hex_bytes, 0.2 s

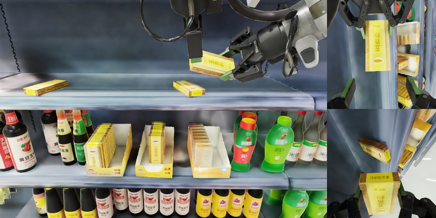R 166 96 548, -63 55 55, -1 70 -71, 57. L 74 33 480, 21 70 68, -2 70 -71, 86. Camera 520, 0 37 93, 100 0 0

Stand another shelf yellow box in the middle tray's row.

8008008008008008008088077FC90D7FA7FB804005
